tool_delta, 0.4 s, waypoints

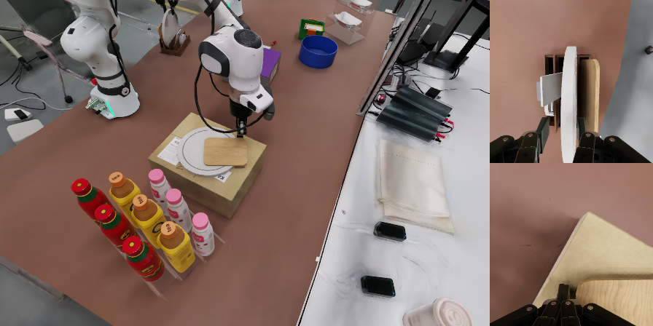R 22 684 622, 2 100 0, 6 0 -100, 0. L -352 651 1431, 5 100 -2, -98 5 22, 33. Camera 841, 5 80 59, 100 -6 0

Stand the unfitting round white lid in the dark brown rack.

R507515491500498515500 L500501500500500500501
